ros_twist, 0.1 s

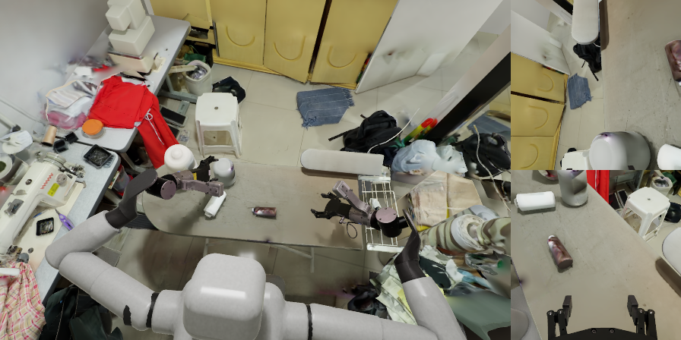R 388 -275 166, 41 67 -62, 85 -53 -1, 70. L 477 126 202, 58 -50 -64, -75 -1 -66, 69. Camera 19 -47 1144, 45 2 -89, 7 -100 2

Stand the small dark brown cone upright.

right_twist: {linear: {x: 0.000, y: 0.000, z: 0.000}, angular: {x: 0.00, y: 0.00, z: 0.00}}
right_gripper: {position: 0.070}
left_twist: {linear: {x: -0.109, y: -0.222, z: -0.266}, angular: {x: -0.37, y: 1.21, z: -0.21}}
left_gripper: {position: 0.070}
